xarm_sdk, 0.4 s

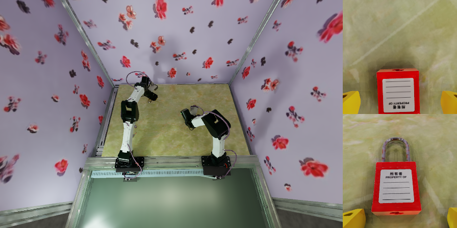R 391 -182 14, 74 -33 -59, -38 -93 4, 70. L 571 176 35, 32 -26 -91, -61 -79 1, 69. Camera -153 10 973, 49 0 -87, -2 -100 0
right.set_servo_cartesian([391.2, -182.3, 14.0, 175.8, -53.9, -18.8])
right.set_gripper_position(638)
left.set_servo_cartesian([571.4, 176.5, 35.0, 179.1, -24.6, -37.1])
left.set_gripper_position(626)

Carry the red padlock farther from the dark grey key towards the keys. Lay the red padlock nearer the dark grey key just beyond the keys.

right.set_servo_cartesian([404.3, -178.4, 13.2, 178.8, -54.4, -20.3])
left.set_servo_cartesian([572.6, 178.1, 22.3, 179.0, -23.6, -35.4])
left.set_gripper_position(635)
